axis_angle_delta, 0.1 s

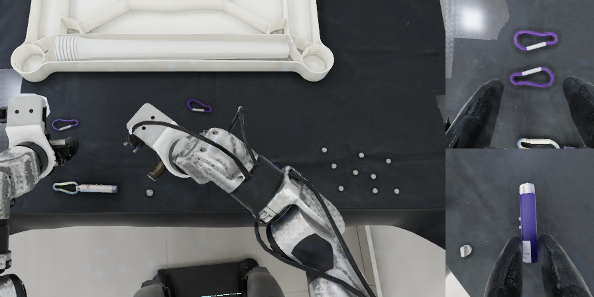R 332 50 43, 31 34 -89, 75 -67 0, 13. L 368 239 41, 48 -2 -88, -3 -100 0, 54. Camera 149 -8 719, 26 -5 -96, -11 -99 3

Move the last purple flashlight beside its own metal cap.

right position: -0.3 -0.4 0.0; rotation: 0.04 0.00 1.00 11.4; gripper: 0.0
left position: 0.0 0.0 0.0; gripper: 5.3
